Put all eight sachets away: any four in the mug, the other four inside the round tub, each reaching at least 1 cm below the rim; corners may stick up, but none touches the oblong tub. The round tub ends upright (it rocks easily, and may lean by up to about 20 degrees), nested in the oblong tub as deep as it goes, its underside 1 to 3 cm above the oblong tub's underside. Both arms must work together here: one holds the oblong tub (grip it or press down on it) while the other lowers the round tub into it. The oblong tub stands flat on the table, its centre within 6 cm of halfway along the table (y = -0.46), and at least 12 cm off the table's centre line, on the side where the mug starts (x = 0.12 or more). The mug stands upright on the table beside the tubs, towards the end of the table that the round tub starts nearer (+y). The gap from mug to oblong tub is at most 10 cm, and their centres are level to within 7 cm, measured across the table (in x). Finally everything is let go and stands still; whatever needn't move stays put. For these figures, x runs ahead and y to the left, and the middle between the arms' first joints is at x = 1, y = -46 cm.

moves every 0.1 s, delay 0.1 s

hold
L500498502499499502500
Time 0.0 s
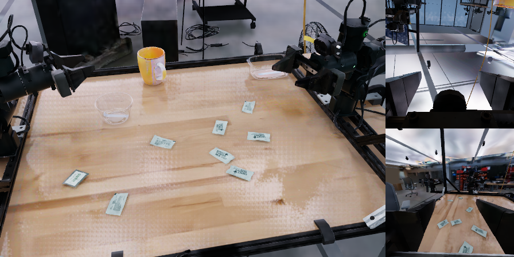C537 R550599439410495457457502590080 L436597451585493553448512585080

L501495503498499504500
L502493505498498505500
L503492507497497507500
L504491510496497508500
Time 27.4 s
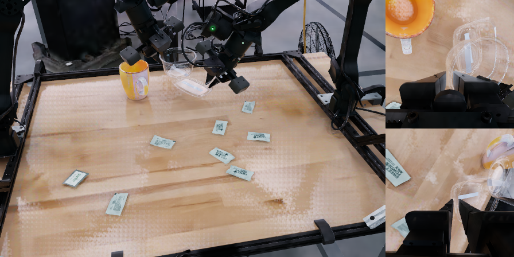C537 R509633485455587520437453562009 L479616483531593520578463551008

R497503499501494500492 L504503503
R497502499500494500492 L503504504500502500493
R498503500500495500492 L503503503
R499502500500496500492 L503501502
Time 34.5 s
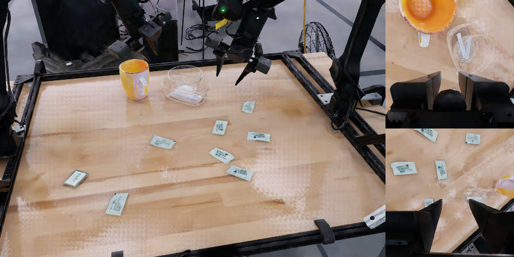C537 R520626470472596494409475532052 L472609480531593518569464563023

R490551455493492481500
R494546461495493483500
R498531473497496489500
R499513489498498495500
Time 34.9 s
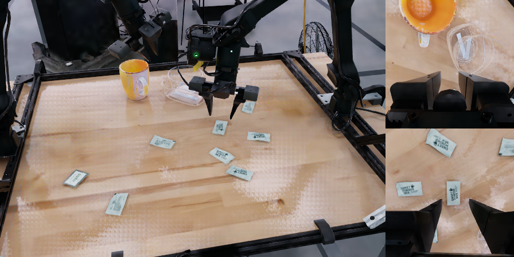C537 R517643454495599484403499524052 L472609480531593518569464563023

R500503498
hold
hold
hold
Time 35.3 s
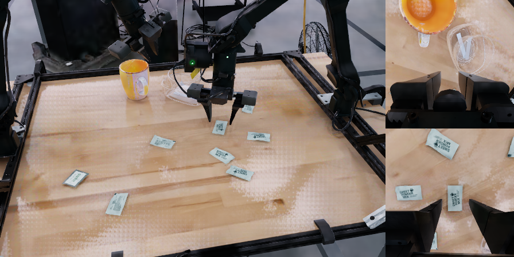C537 R517644454496599484403500524052 L472609480531593518569464563023

hold
R501505499
R500508499
R500510499
R500508500
R500507500
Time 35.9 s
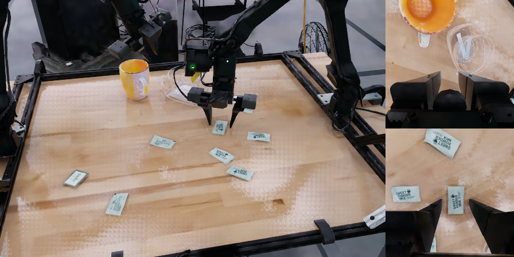C537 R517647454496599484403500524052 L472609480531593518569464563023

R500506500
R500503500500500500466
R500501500500500500466
R500500500500500500477
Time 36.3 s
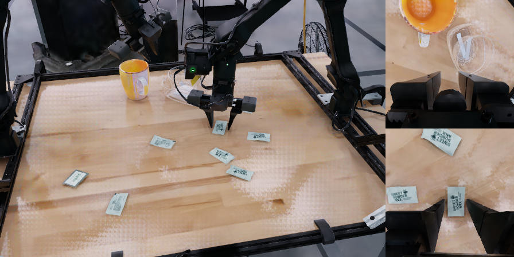C537 R517649454496599484403500524032 L472609480531593518569464563023

R500500501500500500486
R500492500500500500486
R500484500500500500486
R506473507501504502490
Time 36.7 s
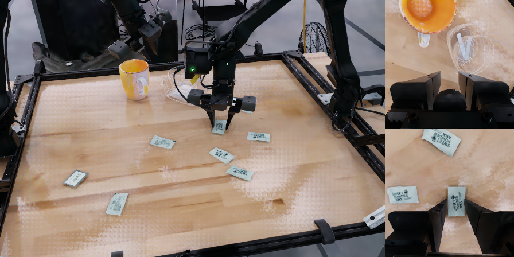C537 R517646454496599484403500524032 L472609480531593518569464563023

R514468514501508503490
R526466522502513505490
R535467526503516506490
R540467525503517506490
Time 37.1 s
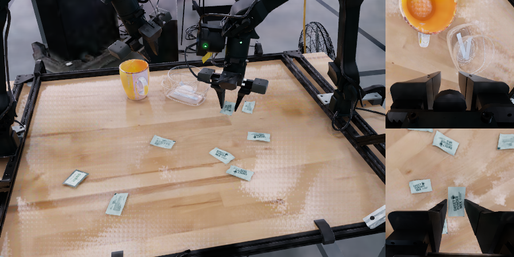C537 R526632461487598487408493538032 L472609480531593518569464563023

R543467523502517506490
R526480513501510504490
R508494504501504501490
hold
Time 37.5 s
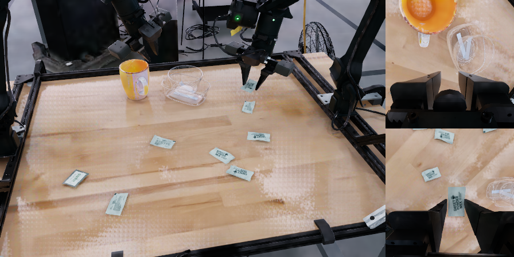C537 R537624467481598492415488552032 L472609480531593518569464563023

hold
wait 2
L501502499
L505507492498498501500
L510514484494495504500
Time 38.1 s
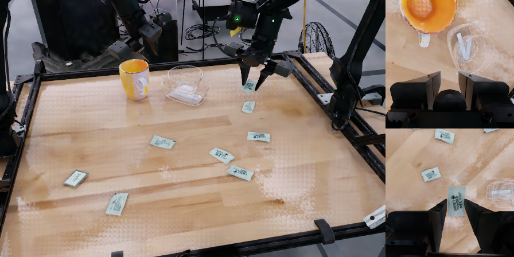C537 R537624467481598492415487552032 L472610479531593518569465563023

L515521476492493506500
L517525470491491508500
L517530464491490510500
L516532460492488511500
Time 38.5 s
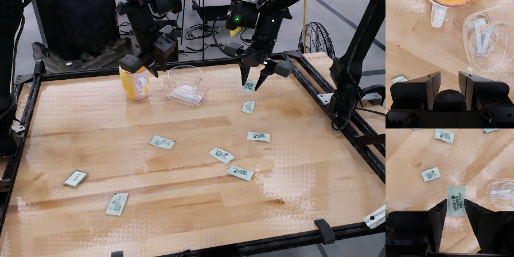C537 R537624467481598492415487552032 L478620468518598510564481574023

L513534456493487512500
L510534455495487513500
L507533456497488513500
L504531458499488512500
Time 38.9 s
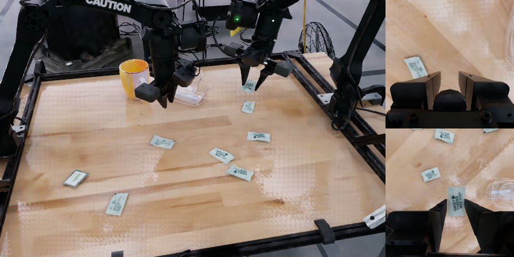C537 R537624467481598492415487552032 L483634449499600505552497585023

L502527462500489511500
L499523469501491510500
L498516477501494507500
L499510486501497504500
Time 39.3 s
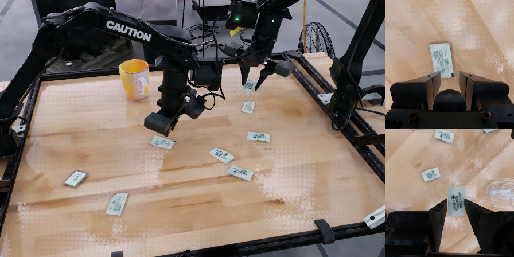C537 R537624467481598492415487552032 L482643437486599505542501591023

L501503495
hold
hold
hold
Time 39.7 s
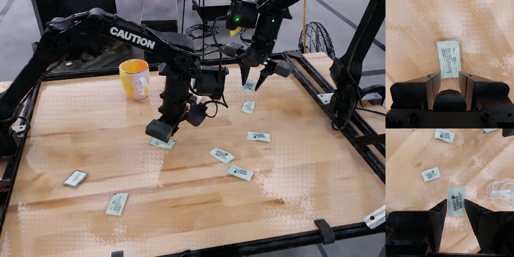C537 R537624467481598493415487552032 L483644435484599506541501591023

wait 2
R497498501
R487495505500503500490
R474491510500507501490
R463490516500510501490
R456490520501512500490
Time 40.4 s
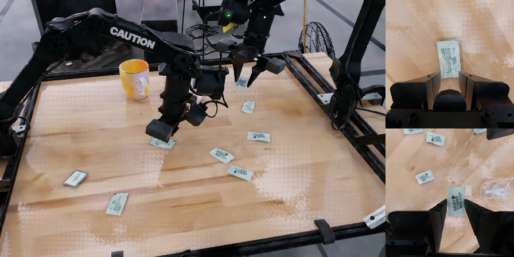C537 R528621470480598494420487558032 L483644435484599506541501591023

R450492525501514500490
R447495528501515500490
R449500530501515500490
R453503531501514501490
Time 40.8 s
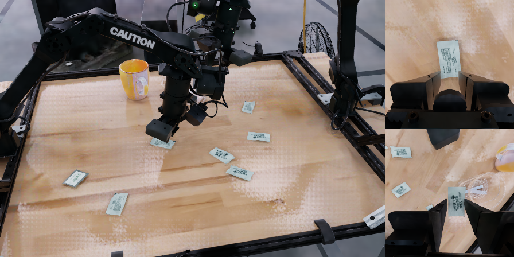C537 R507620481480598500433486573032 L483644435484599506541501591023

R458506530501513501490
R466508527501512500490
R476507521500509500490
R486504513500505500490
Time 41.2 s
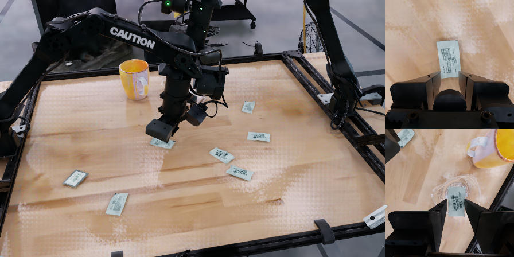C537 R493623492480598505446485583032 L483644435484599506541501591023

R494502505
hold
hold
hold
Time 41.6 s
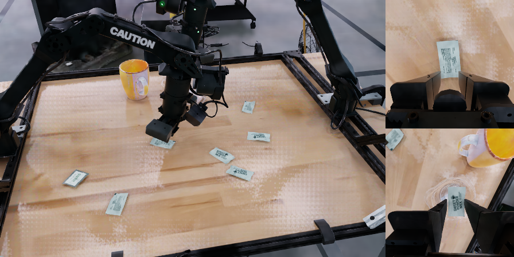C537 R492624493480598505447485584032 L483644435484599506541501591023

hold
R500505500 L499500500500500500529
R500509500 L498501500500500501529
R500512500 L499505500500500501518
R500512500 L500509500
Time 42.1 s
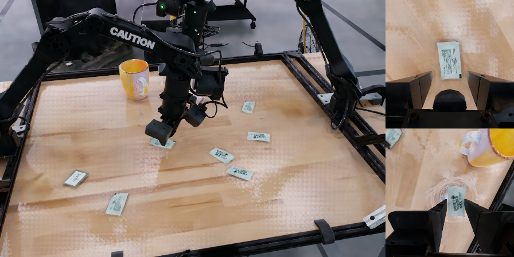C537 R492627493480598505447485584032 L482645435483598505541502591051

R500513500 L501511500
R500513500 L501509500
R499513499 L500507500
R499513500 L500506500
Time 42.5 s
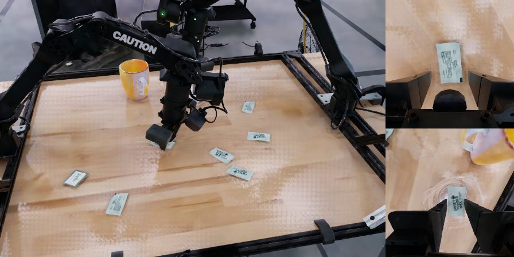C537 R492631493480598505447485584032 L482648435483598505541502591051

R500508500500500500514 L500504500500500500467
R500503501500500500510 L500501500500500500467
R500501500500500500508 L499501500500500500478
L499500498500500500491
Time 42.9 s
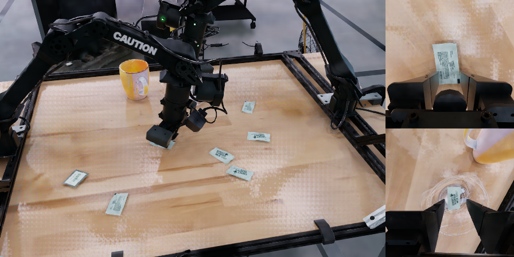C537 R492634493480598505447485584041 L482649436483598506540501592023

R501498500 L499495498500500500495
R501495500 L499489500
R500494500 L500486499
R500482500 L491477505500498498500
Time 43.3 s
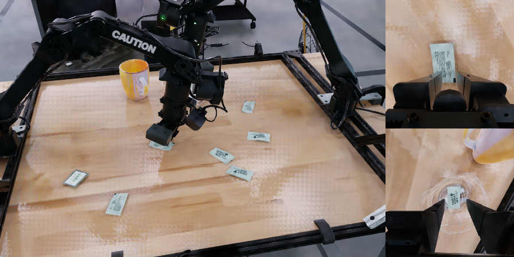C537 R492632493480598505447485584041 L482646436483598506540501592018

R501472500 L483470511500495496500
R510465496501497501511 L469466515501490493500
R520466493502493501511 L460467516501486491500
R533468489503488502507 L455467513500485490500
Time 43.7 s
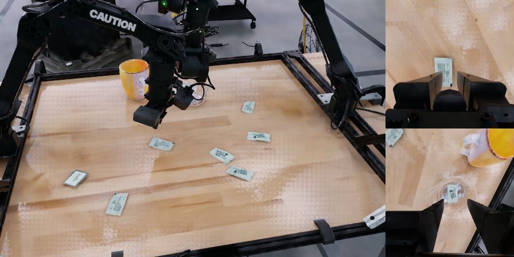C537 R495620492478598505444483581051 L471633441491599506529497596018

R542468488504484502500 L454467511500485489500
R546468486505482502500 L454467506500485489500
R545467487505482502500 L453466505500485489500
R527480492503489502500 L472479502500491493500
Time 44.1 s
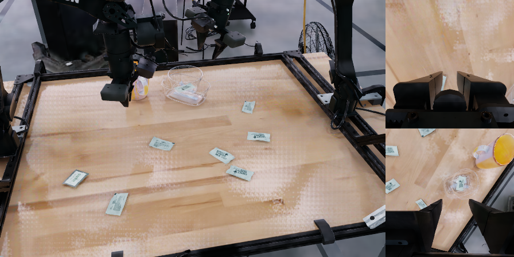C537 R512606487474596506428477565051 L453619444505600506507494600018

R509494497501497501500 L490494500500497498500
R501502499
hold
hold
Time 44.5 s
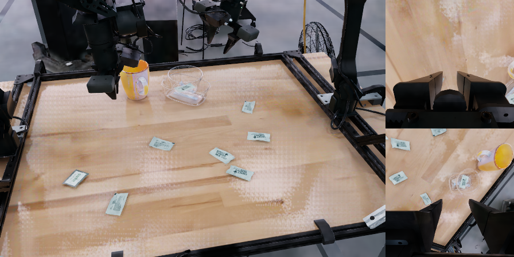C537 R515604486473596506426476563051 L450617444507600506504494600018

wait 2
L503501500500501501500
L511503499500503502500
L522507497500506504500
L531514495500509506500
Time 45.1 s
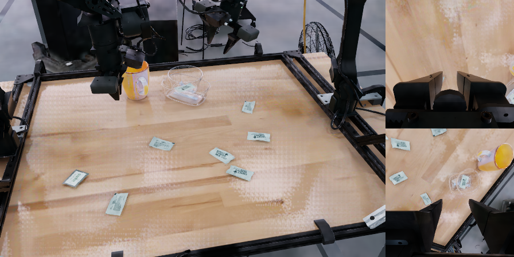C537 R515604486473596506426476563051 L455619444504600505508495600018

L537519492500511508500
L540526490500512508500
L541531488501513508500
L538535486500513508500
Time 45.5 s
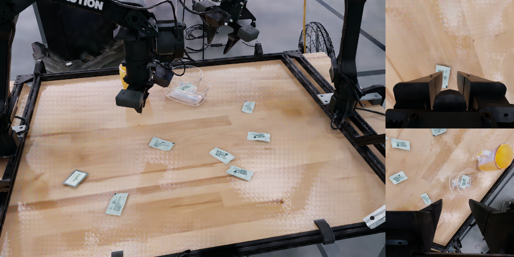C537 R515604486473596506426476563051 L468627441495600505522496597018

L533536485500512508500
L525535486500510507500
L518528488500508506500
L511517493500504503500
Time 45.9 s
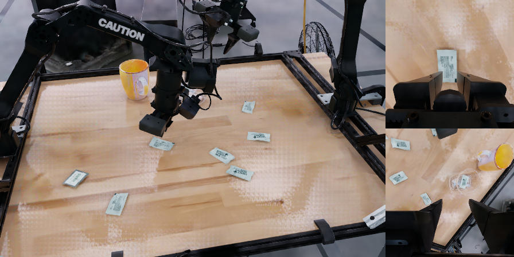C537 R515604486473596506426476563051 L481643434485599507538500592018

L506506497
hold
hold
hold
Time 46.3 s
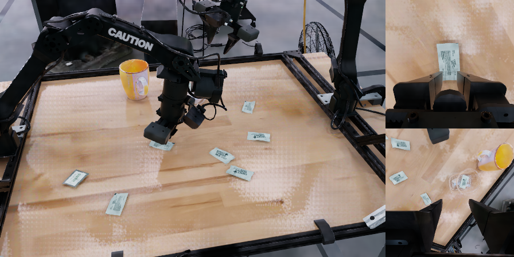C537 R515604486473596506426476563051 L481645434484598507540500592018

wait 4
L500500501500500500517
L500500501500500501517
L501500500500500500511
hold
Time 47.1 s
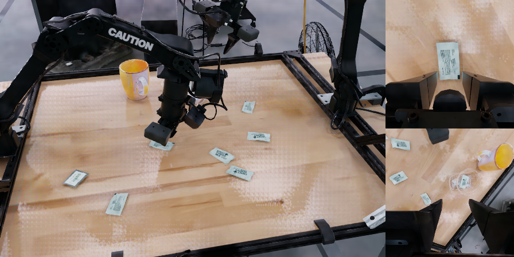C537 R515604486473596506426476563051 L482645434484598507540500592034

hold
hold
hold
L499500500500500500518
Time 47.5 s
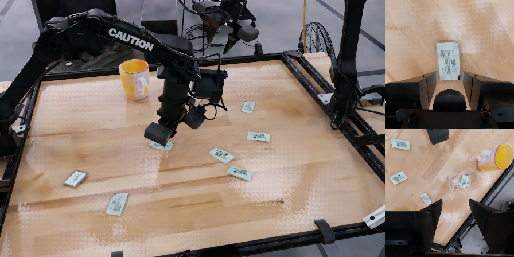C537 R515604486473596506426476563051 L482645434484598507540500592034

L500499500500500500518
L500500500500500500511
hold
hold
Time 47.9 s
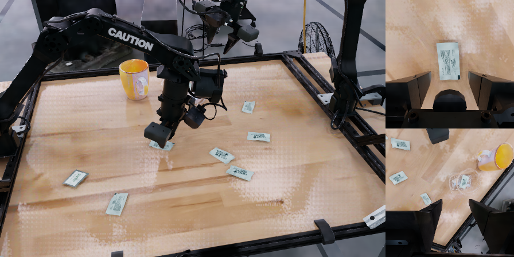C537 R515604486473596506426476563051 L482645434484598507540500592052

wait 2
L500505500
L500509500
L500510499
L500509500
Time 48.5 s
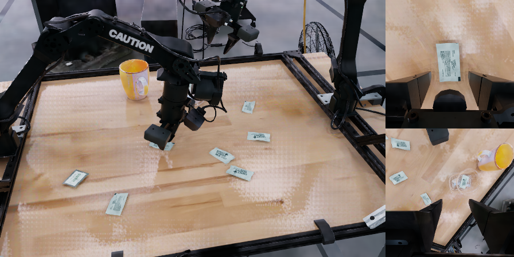C537 R515604486473596506426476563051 L482648434484598507540500592052

L500508500
L500506500
L500504500500501501466
L500502499500500501466
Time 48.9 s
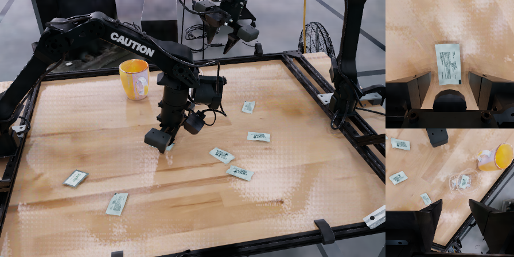C537 R515604486473596506426476563051 L482649434484598507540500592047

L500502500500500500477
L500501499500500500488
L499493500500500501488
L500484500500500500488
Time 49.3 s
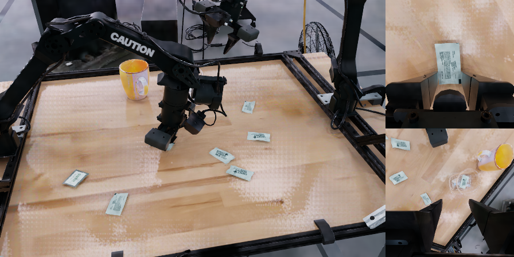C537 R515604486473596506426476563051 L482649434484598507540500592031

L492474505500497497490
L483468510500494495490
L470466515500489492490
L460467517500486490490
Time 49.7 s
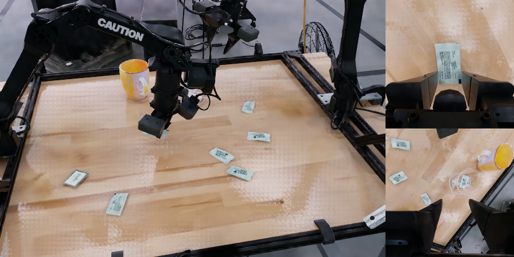C537 R515604486473596506426476563051 L477639437487599507535498594031

L456467514500485489490
L455466511500485489490
L454466507499486489490
L454467505499486489490
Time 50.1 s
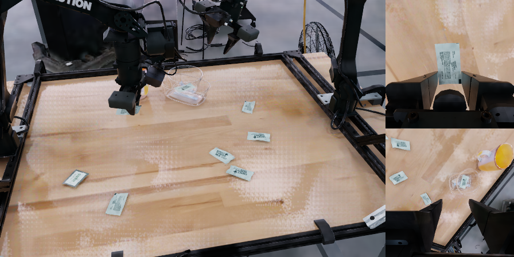C537 R515604486473596506426476563051 L460625442501600506514494599031

L473480503499491493490
L491493501500497498490
L501500499
hold
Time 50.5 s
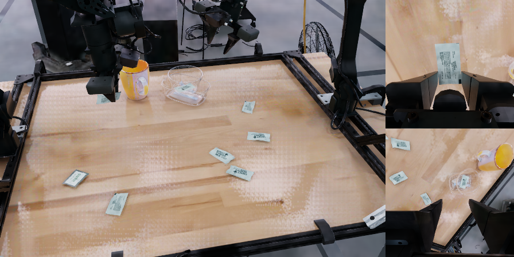C537 R515604486473596506426476563051 L450617443508599506503494600031

hold
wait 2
R502505500500499499500
R506518498500495496500
R513536495501491493500
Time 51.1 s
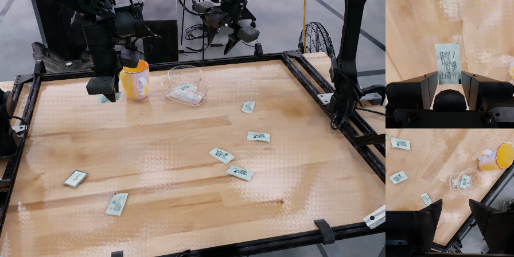C537 R516607486475597505424477561051 L451617443508599506503494600031

R520551492501488490500
R528558490501485489500
R535560489500484488500
R539557489500485488500
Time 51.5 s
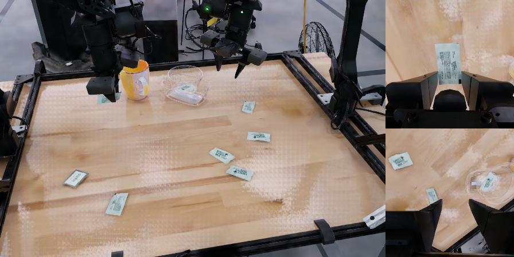C537 R526629482489599502411489545051 L451617443508599506503494600031

R539549490500487490500
R534538492500489492500
R522523495499493495500
R509508497499497498500
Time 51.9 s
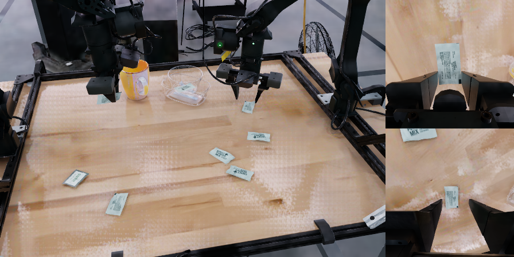C537 R540644479500600501405500530051 L451617443508599506503494600031

R502501499
hold
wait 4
L503500506500496499490
L511498523500488495490
